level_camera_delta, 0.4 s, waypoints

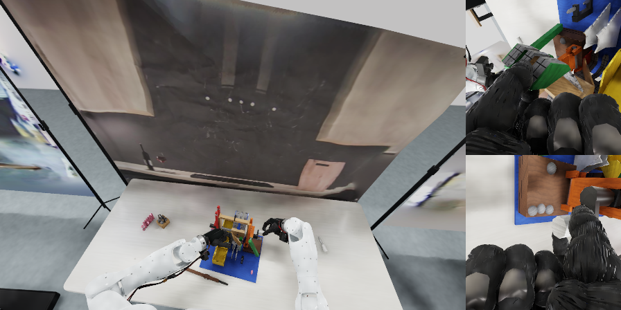R 180 1137 542, -89 42 -18, -20 -72 -67, 15, tips 0 -126 181, -6 -160 180, -4 -125 121, 9 -127 111, 20 -126 101. L 9 1076 452, 94 16 -30, 22 39 89, 0, tips 12 134 178, 3 155 177, 1 125 124, 13 124 111, 23 124 101. Camera 1274, 1 71 71, 100 -1 0

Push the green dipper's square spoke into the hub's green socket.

R500500500500500500485t500500500i500500500l500500500 L503502509501500500499t500500500i500500500m500500500l500500500
